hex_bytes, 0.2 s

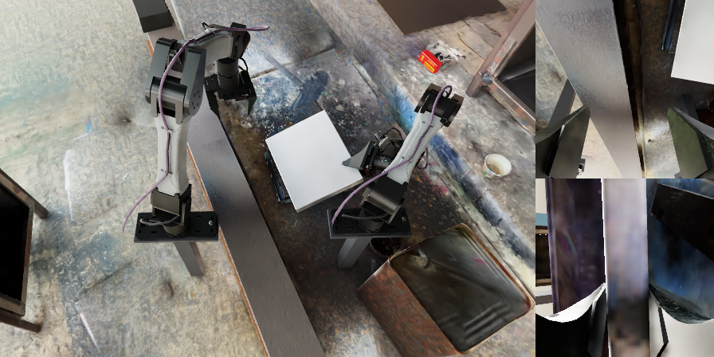R 307 1098 698, -82 33 47, 43 90 12, 37. L -79 859 721, -2 100 8, 96 -1 27, 80. Camera 1296, 2 86 50, 100 -3 0

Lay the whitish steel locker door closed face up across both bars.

8039678067E07E67BB9F8800800800800800800139
